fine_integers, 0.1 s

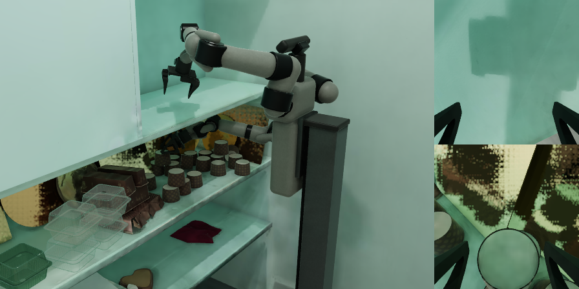R 598 20 124, 64 60 -48, 69 -73 -1, 74. L 395 151 430, 29 2 -96, -66 -72 -22, 89. Camera -742 1469 858, 55 -76 -34, -81 -59 0
59759,2035,12432,-22475,-8861,-13276,7430,39523,15093,42971,-27653,11142,-4040,8910

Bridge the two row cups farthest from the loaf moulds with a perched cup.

59972,2022,10681,-22481,-8869,-13312,7500,39523,15093,42971,-27653,11142,-4040,8910
